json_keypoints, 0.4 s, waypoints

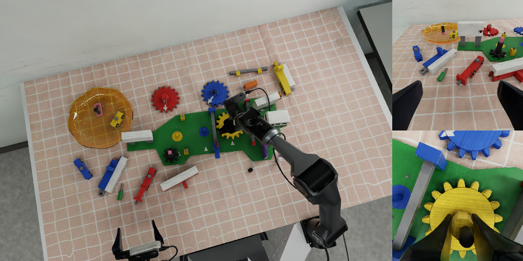R 446 -122 44, 25 7 -97, 24 -97 -1, 24. L 174 290 131, 92 -4 -38, -7 -100 -5, 101. Camera 167 97 1180, 25 -7 -97, -27 -96 0
{"right": {"points": [416.5, -130.5, 159.8, 441.0, -101.0, 44.1, 451.7, -143.6, 43.8]}, "left": {"points": [62.8, 294.7, 176.5, 169.7, 229.1, 127.8, 177.6, 350.1, 133.6]}}

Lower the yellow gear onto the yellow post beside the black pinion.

{"right": {"points": [414.5, -131.5, 183.2, 443.6, -112.6, 67.8, 448.4, -132.0, 67.6]}}
